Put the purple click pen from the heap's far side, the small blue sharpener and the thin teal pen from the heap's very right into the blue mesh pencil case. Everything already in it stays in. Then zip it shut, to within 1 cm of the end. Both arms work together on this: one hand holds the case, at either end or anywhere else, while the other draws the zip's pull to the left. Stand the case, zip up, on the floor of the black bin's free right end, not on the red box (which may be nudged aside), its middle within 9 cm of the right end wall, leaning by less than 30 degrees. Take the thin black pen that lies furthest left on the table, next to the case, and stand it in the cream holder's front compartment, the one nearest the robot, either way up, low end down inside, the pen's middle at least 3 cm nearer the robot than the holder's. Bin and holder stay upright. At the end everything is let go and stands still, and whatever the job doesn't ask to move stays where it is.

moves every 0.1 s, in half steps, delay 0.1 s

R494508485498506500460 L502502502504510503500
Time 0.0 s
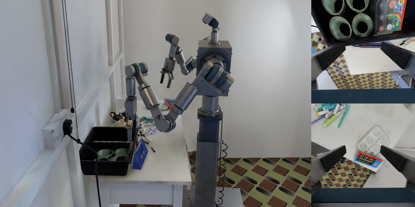C519 R511669815479598500450489586092e554644850 L468679614500600498513502599093e510648591

R482512470498510502460 L503504508511522507500
R471522447496518502460e480504480 L507506509519536510500
R463530430495524505467e475508473 L512506513525546511500e542510429
R456536415493528505484 L514508512526550513500e550512428
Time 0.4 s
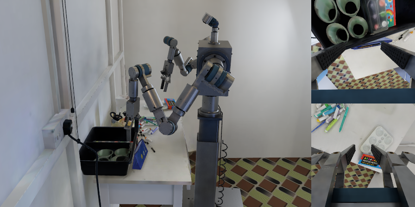C519 R508674808480598501460491591041e552646846 L468679615495599509535493593093e514650587

R452542403492532503494 L513508510526552515500
R452544399492532503500 L514508512528552515500
R452544399493532505500 L514506516530550515500e546522478
R457538408493530505500e479518440 L514506514528550513500e543508457
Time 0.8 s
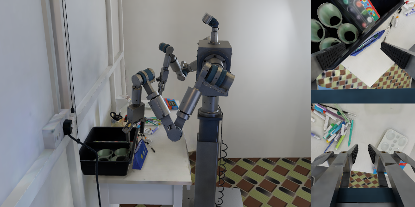C519 R499683789479598501484495599030e545651833 L471680618493595531571483569093e523655580

R462532418493526505500e482512448 L513506510528552513500
R467534446494516503500 L514506512528552513500
R474538465496510502500 L514506512528550513500
R482532484498506502500 L514506512528550513500
